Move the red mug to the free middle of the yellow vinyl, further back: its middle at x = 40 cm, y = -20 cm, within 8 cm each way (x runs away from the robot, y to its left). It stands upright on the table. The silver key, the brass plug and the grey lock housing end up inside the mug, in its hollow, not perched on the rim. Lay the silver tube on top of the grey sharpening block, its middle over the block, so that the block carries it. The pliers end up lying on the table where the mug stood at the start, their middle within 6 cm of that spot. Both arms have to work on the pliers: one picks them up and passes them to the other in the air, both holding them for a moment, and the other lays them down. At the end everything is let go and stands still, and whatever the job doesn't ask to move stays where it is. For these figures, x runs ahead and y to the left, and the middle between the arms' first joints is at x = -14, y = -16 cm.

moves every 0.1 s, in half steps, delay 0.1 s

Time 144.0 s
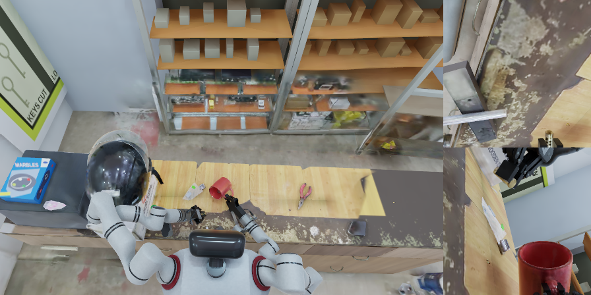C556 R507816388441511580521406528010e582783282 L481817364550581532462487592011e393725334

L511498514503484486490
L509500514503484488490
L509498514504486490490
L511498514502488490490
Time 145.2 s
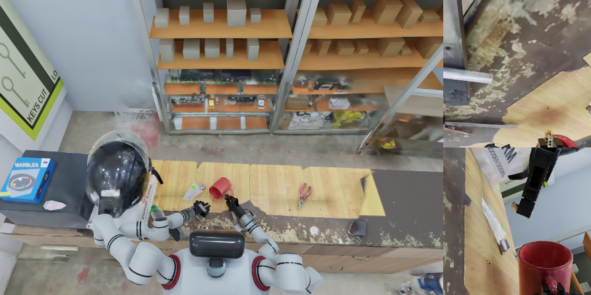C556 R507816388441511580521406528010e582783282 L486816375552567553435491576011e391752322

L511500518502490492490e513552469
L511500516502490492490e516558463
L509504514500488490490
L511500516502488492490
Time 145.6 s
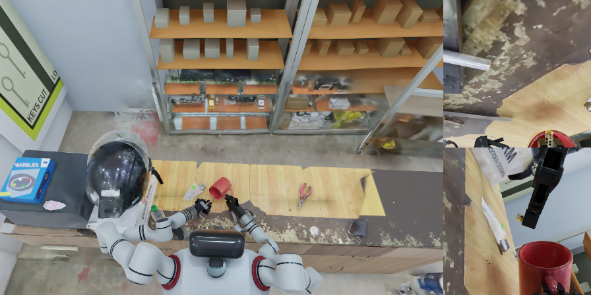C556 R507816388441511580521406528010e582783282 L488816379552563557430494571011e393761318

L511500518502488492490
L513500517502490492490
L509500518502490492490e526546465
L513500517502490492490e530548463
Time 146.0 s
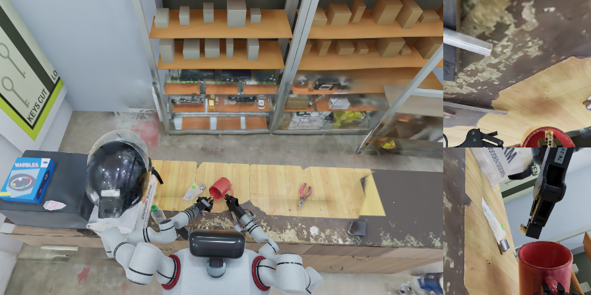C556 R507816388441511580521406528010e582783282 L490816383551560562424496565011e397767315

L513506515500488490490
L513502517502492492490
L511500516502492494490
L511500514e525524483
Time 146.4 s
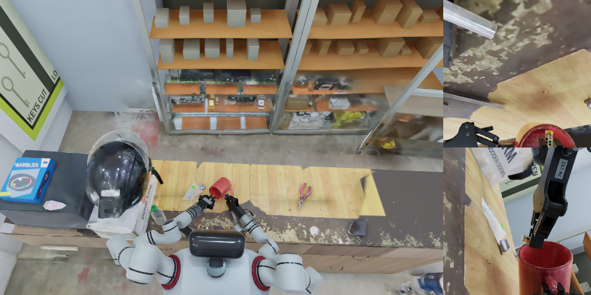C556 R507816388441511580521406528010e582783282 L492816387549557566420499560011e403774310

L510506510
L508504510
L512500507
L512500507
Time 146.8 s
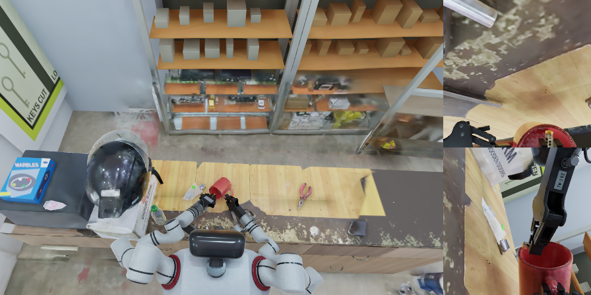C556 R507816388441511580521406528010e582783282 L493818389548556567419500558011e406777309

L510500508e516512493
L510498506e516512489
L508502504
L506504504
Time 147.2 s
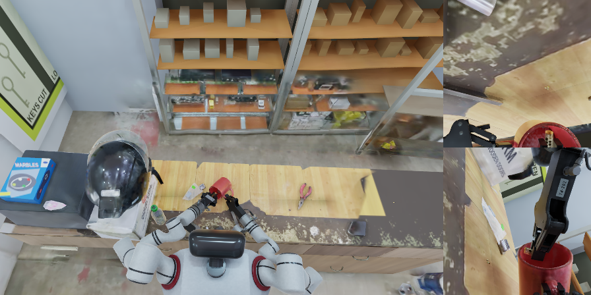C556 R507816388441511580521406528010e582783282 L494818391548556567419499559011e408778309

L508500506
L508500506
L508500506e512508493
L508498502e512510489
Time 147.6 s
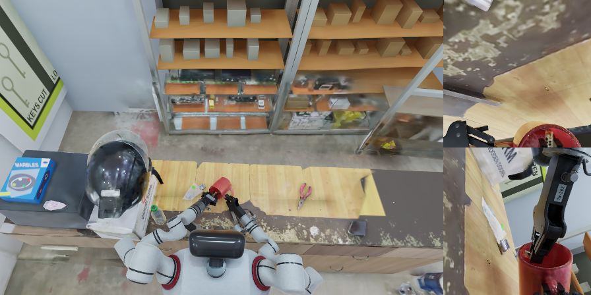C556 R507816388441511580521406528010e582783282 L495819392548556567419499559011e410779309

L508500502
L504504504
L506502506
L510500506
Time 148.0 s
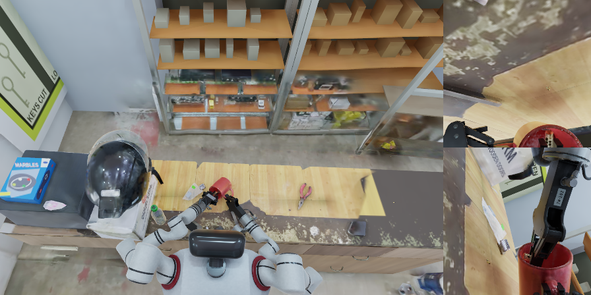C556 R507816388441511580521406528010e582783282 L496819393548556567419500559011e411780309

L510500506
L506498502500502498514
L504496500500502498508
L502498502502500500505e508508490
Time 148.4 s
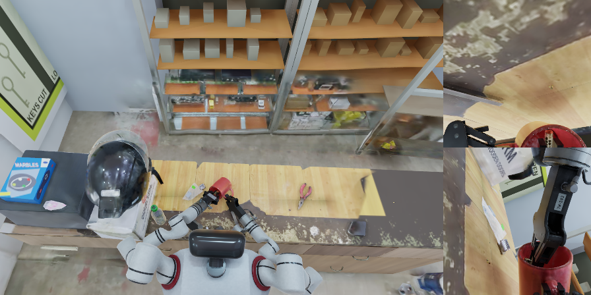C556 R507816388441511580521406528010e582783282 L497819394549556567419500559016e412780309

Le510508490
hold
hold
hold
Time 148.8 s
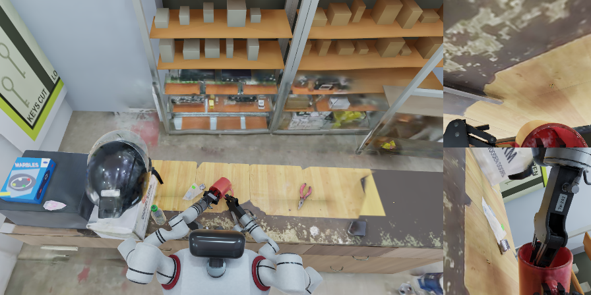C556 R507816388441511580521406528010e582783282 L497819394549556567419500559018e413780309

hold
L496496494
L491494486
L487494485
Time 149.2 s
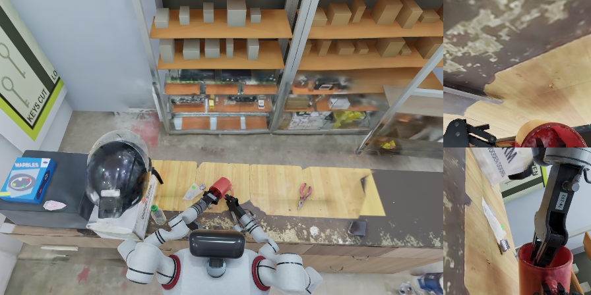C556 R507816388441511580521406528010e582783282 L497819393549555567419500559018e412780308

L485496485
L487494485
L487496485
L483496487
